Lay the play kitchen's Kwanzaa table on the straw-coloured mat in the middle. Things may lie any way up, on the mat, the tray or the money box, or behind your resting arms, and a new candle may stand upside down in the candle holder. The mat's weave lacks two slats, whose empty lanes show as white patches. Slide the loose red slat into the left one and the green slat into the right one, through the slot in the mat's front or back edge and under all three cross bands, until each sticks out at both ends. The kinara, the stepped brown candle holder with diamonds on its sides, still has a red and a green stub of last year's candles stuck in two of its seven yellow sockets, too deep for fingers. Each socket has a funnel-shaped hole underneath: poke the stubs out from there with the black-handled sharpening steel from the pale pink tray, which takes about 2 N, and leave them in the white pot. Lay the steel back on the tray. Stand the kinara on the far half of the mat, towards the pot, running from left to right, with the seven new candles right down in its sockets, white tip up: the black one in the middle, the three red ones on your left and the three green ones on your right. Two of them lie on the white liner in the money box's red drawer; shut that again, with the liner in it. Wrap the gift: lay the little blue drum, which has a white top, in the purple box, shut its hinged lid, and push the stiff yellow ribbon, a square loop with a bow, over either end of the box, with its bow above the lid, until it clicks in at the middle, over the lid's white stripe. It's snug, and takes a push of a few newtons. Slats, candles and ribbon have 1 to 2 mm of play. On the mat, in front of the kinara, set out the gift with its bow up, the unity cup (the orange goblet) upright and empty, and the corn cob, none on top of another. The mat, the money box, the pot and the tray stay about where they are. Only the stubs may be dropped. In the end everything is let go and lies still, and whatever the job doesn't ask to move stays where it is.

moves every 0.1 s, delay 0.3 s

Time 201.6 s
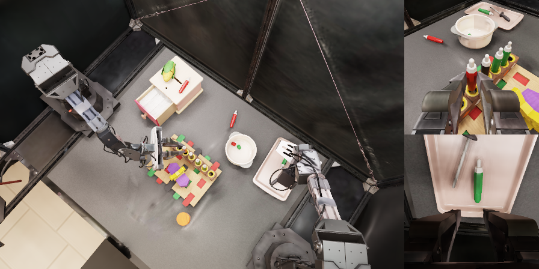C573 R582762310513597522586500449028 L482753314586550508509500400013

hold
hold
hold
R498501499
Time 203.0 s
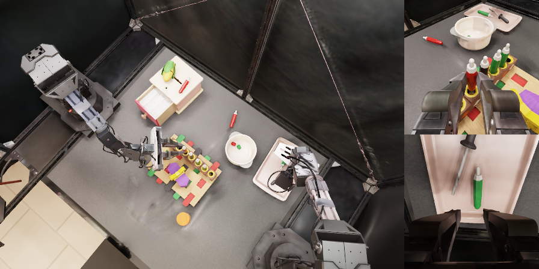C573 R581765309513597521585500448028 L482752314587549507509499400013

R494504498 L500504501
R493505497 L500503501
R494505498500498500500 L500502501
R493505498 L500502501
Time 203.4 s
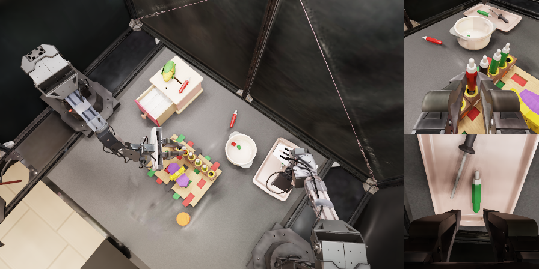C573 R580766308513597522585500448028 L482752313587549507509499400013

R493505498 L500502501
R493505498 L500503501
R494505498 L500502501
R494505498 L500502502
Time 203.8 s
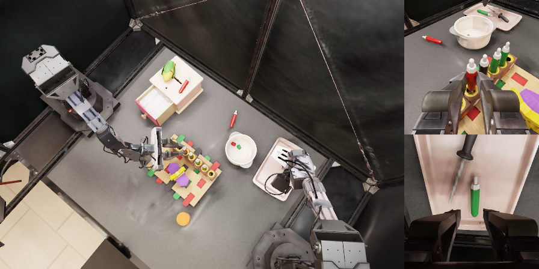C573 R579767307513597522586500448028 L482753313587550507509499400013

R495504498
R496504499 L500502502
R497505500
R497507500
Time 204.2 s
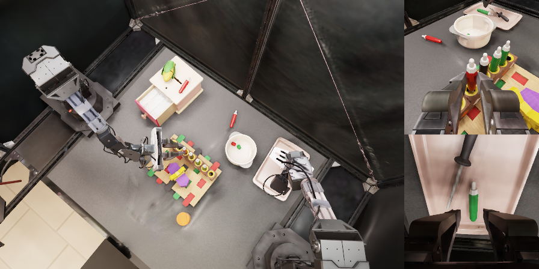C573 R578769306513597522586500449028 L482753313586550507508500400013

R497507500 L500501501
R497507500
R497507499 L500502501
R497506500
